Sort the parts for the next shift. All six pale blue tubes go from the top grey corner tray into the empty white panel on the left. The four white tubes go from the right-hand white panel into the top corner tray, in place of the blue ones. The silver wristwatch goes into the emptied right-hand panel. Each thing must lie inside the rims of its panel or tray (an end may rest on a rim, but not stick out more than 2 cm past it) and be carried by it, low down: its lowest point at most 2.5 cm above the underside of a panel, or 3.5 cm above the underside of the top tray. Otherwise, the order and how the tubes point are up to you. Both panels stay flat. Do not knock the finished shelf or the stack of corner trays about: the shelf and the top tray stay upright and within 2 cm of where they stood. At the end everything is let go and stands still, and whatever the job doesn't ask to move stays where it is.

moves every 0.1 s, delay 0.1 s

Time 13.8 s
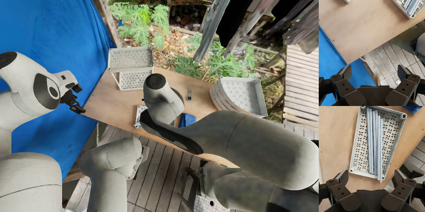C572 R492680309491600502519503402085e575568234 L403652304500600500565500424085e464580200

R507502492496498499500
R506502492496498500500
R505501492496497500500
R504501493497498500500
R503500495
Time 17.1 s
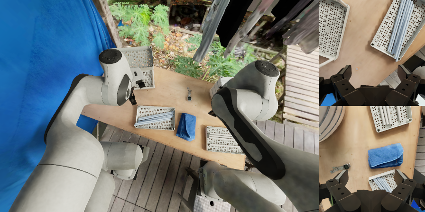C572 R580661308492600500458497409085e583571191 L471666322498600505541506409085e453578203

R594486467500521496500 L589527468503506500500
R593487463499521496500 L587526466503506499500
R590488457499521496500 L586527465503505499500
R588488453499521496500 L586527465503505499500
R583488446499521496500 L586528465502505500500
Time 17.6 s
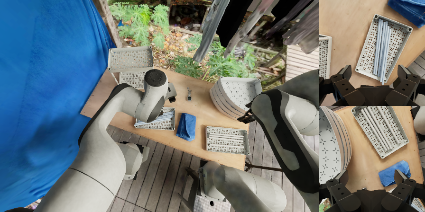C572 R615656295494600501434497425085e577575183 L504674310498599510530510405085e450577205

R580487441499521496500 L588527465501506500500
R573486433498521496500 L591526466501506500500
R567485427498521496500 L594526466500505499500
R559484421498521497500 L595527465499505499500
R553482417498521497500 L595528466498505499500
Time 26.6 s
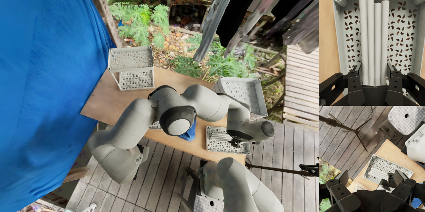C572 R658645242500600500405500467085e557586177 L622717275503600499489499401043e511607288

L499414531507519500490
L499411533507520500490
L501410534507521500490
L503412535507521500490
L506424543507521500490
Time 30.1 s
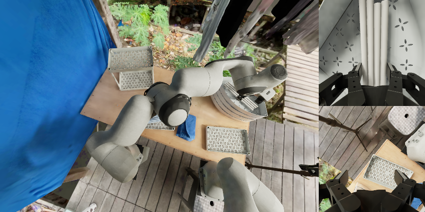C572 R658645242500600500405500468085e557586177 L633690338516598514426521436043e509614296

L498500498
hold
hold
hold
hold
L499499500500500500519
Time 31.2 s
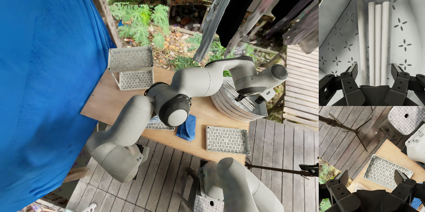C572 R658645242500600500405500468085e557586177 L633690338515598513426520436062e509614295

L498463499500505501500
L496447499499510502500
L474449502499517504500
L452457504498521505500
L428477508497523506500
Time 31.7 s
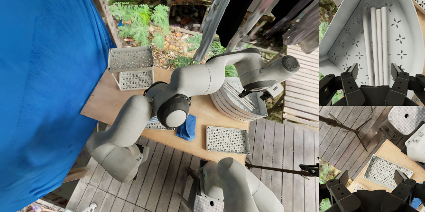C572 R658645242500600500405500468085e557586177 L630675339514598513420519444062e505608295

L410494510496524507500
L399507509497524507500
L396512506497524506500
L399522502498525506500
L401529500499525506500
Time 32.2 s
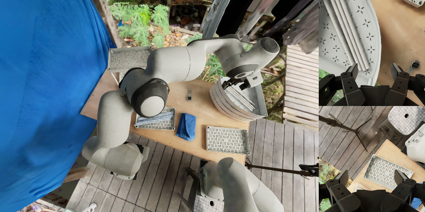C572 R658645242500600500405500468085e557586177 L600673346509599505406510467062e485594299

L411545498499526506500
L420557497499526505500
L433569496498526504500
L443575495497525504500
L455573497499520502500
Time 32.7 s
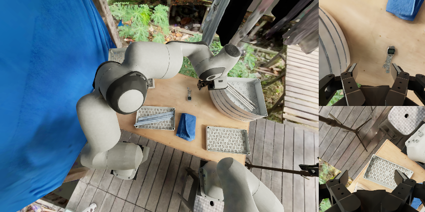C572 R658645242500600500405500468085e557586177 L572691348500600501400500496062e471588300

L466569498499515500500
L475564498499510499500
L480561499499506498500
L486551500500504497500
L490542500500503497500
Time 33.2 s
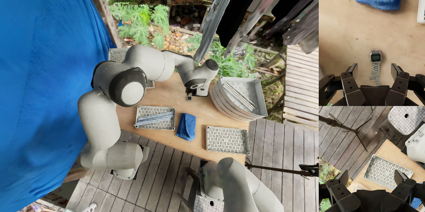C572 R658645242500600500405500468085e557586177 L560714349498600500400498507062e469592304

L496527498500502497500
L499515498500502498500
L501507498
L502503499
L501503500
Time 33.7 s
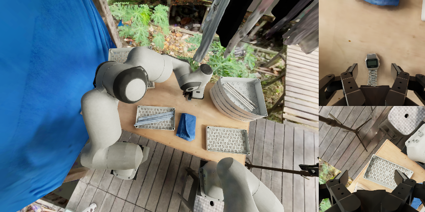C572 R658645242500600500405500468085e557586177 L559720348498600499400498508062e469595307

L501503500
L500503500
L498503500
L498502499
L498501499
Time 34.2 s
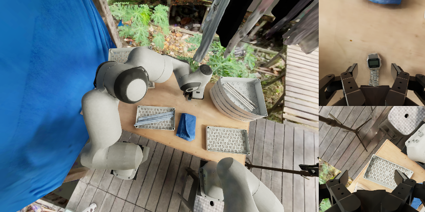C572 R658645242500600500405500468085e557586177 L560721348500600500400500509062e470595307

hold
hold
hold
hold
hold
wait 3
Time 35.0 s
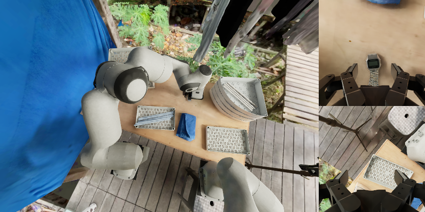C572 R658645242500600500405500468085e557586177 L560721348500600500400500509062e470595307

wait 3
L500507501
L501513502
L502519502
L504524502
L506525501
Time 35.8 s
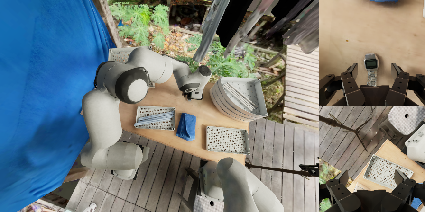C572 R658645242500600500405500468085e557586177 L558723349499600501401499510062e470595307

L507524501
L507518501
L508513502
L508508503
L508506504
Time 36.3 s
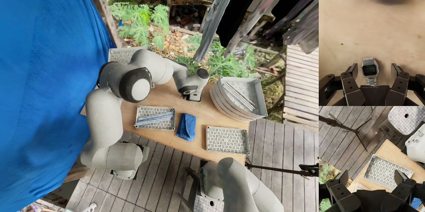C572 R658645242500600500405500468085e557586177 L558728348499600500401499511062e472597308

L508506504
L508506504
L508506503
L506505502
L504504501
L501502501
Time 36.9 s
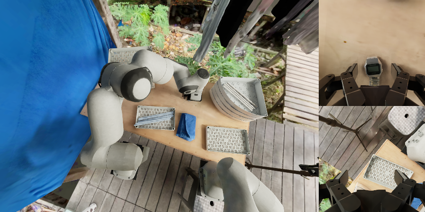C572 R658645242500600500405500468085e557586177 L560730349500600500400500509062e472599310

hold
L498498500
L498497500
L498497500
L498497499
L498498499
L498498499
L498498499
L498498499
L498498499
L498498499
L498498499
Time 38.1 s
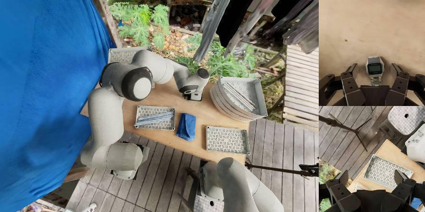C572 R658645242500600500405500468085e557586177 L561730350500600500400500509062e472600310

L498499498
L498500498
L498500498
L498500498
hold
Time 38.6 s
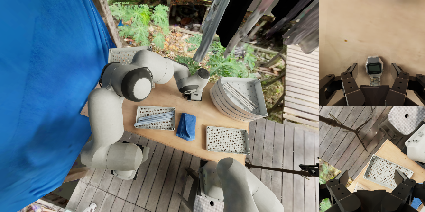C572 R658645242500600500405500468085e557586177 L560729349500600500400500509062e472599310

hold
hold
hold
hold
L500500500500499499460
L500500500500499499460
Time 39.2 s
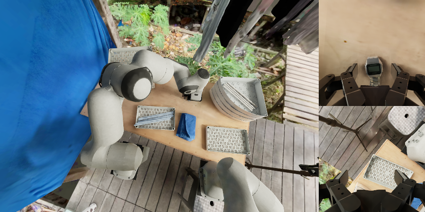C572 R658645242500600500405500468085e557586177 L560729349499600500400499509058e472599310

L500500500500499499460
L500500500500500499460
L500500501500500499460
L500501501500500499467
L501501500500500499468
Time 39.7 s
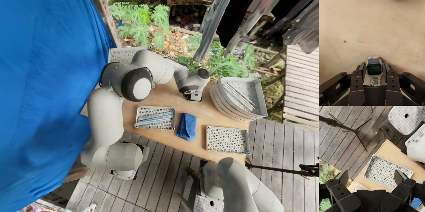C572 R658645242500600500405500468085e557586177 L560729349499600500400499509032e472599310

L501501500500500499468
hold
hold
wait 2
L501492500
L501483500
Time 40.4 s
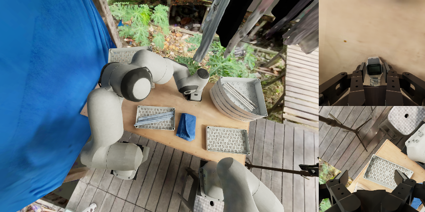C572 R658645242500600500405500468085e557586177 L560729349500600500400500509032e472598309

L501464500
L500447499
L506439484500507501490
L510437470500514503490
L521454446500523504490
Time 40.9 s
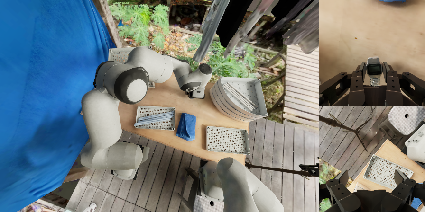C572 R658645242500600500405500468085e557586177 L564715348503600501401503511032e471593305

L529471429500529504490
L534486420500532504490
L537495417499534503490
L538498420499535503490
L540499424500535503490
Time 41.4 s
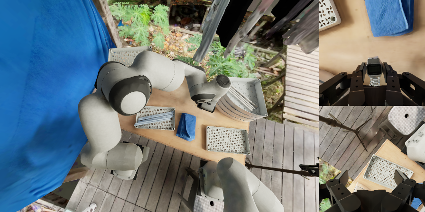C572 R658645242500600500405500468085e557586177 L578708319503600500411503546032e476587297

L541500427501535503490
L544502427501535502490
L547505427500535502490
L549506428500535502490
L550511432499534502490
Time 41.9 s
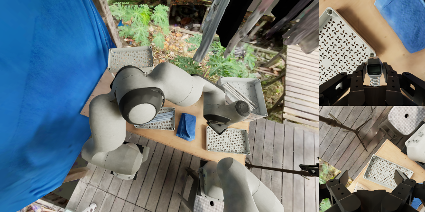C572 R658645242500600500405500468085e557586177 L592708288502600501438500579032e487589293

L549516435499534502490
L540530454499525502490
L530543473499517503490
L520548492499510503490
L514547503499506502490
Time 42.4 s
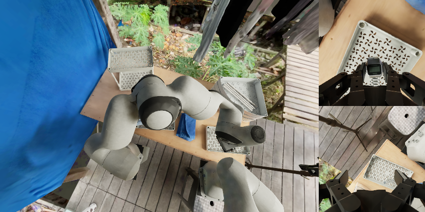C572 R658645242500600500405500468085e557586177 L603717269501600501463500593032e499597291

L512539506499503501490
L513530505
L513518503
L514509502
L514504502
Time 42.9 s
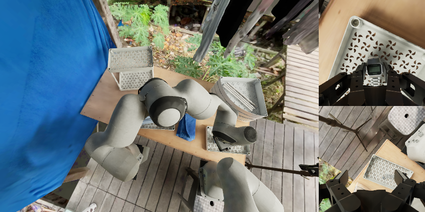C572 R658645242500600500405500468085e557586177 L603727270500600499464501593032e504604294

L513502502
L512503502
L511503502
L509504502
L506504501
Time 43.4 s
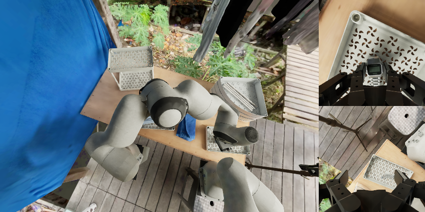C572 R658645242500600500405500468085e557586177 L606727270501600500465501594032e505605293

L502503501
hold
L498499502
L498498501
L498498501
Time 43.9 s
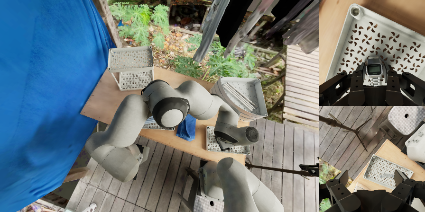C572 R658645242500600500405500468085e557586177 L607728270501600500466501594032e506607294

L498498500
L498498499
L499498499
L499498499
L499498499
L499498499
L499498500
L499498500
L498499500
L498499501
L498499501
L498499501
L498499501500500500528
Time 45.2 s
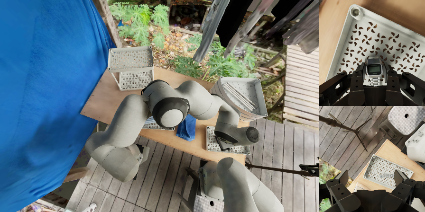C572 R658645242500600500405500468085e557586177 L607728270500600500466500594032e506607294

L498499500500500500528
L498499500500500500528
L498499500500500500521
L498490499500500500512
L498481499
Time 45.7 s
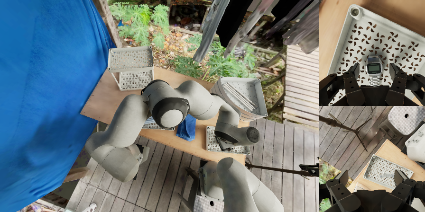C572 R658645242500600500405500468085e557586177 L607727270501600500466500594060e505605293

L498461499
L498446500
L497433501
L497428502
L496439502
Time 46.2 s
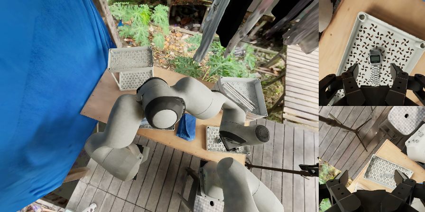C572 R658645242500600500405500468085e557586177 L607709270501600500465500594059e501598291

L495453501
L495475500
L496491499
L497500499
L498503498497501501500
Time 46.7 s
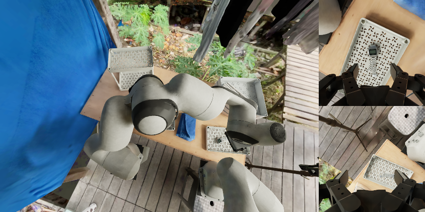C572 R658645242500600500405500468085e557586177 L606697271501600503466498594059e496591287

L499502498497500501500
L501501499497500500500
L502501499
L502501499
L503501498
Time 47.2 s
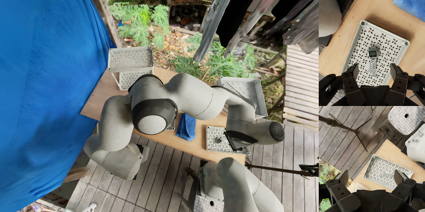C572 R658645242500600500405500468085e557586177 L605697271500600501466499594059e496591287

L503501498
L503501498
L503500498
L503500499
L503500499
L503500500
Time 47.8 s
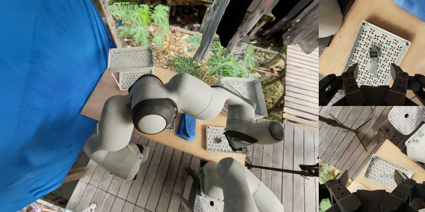C572 R658645242500600500405500468085e557586177 L606698270500600500466500594059e496591288

L503500501
L502499501
hold
hold
hold
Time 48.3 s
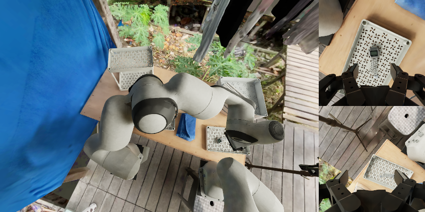C572 R658645242500600500405500468085e557586177 L606698270500600500466500594059e496591288

hold
hold
hold
hold
hold
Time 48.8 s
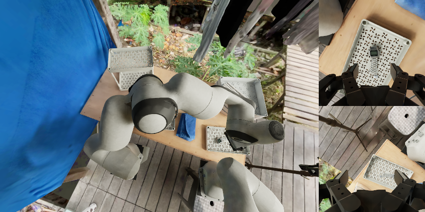C572 R658645242500600500405500468085e557586177 L606697270500600500466500594059e496591288

hold
hold
hold
hold
hold
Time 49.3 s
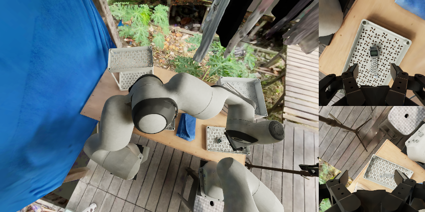C572 R658645242500600500405500468085e557586177 L606697270500600500466500594059e496591288

done
